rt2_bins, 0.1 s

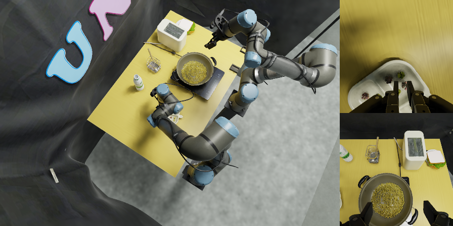R 379 -363 414, 47 0 -88, 1 -100 0, 87. L 455 28 45, 0 0 -100, -25 -97 0, 18. Camera 196 374 1440, 13 -22 -97, -85 -53 1

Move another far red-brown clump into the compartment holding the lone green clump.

0 128 128 128 128 128 128 1 123 128 127 128 129 117 202
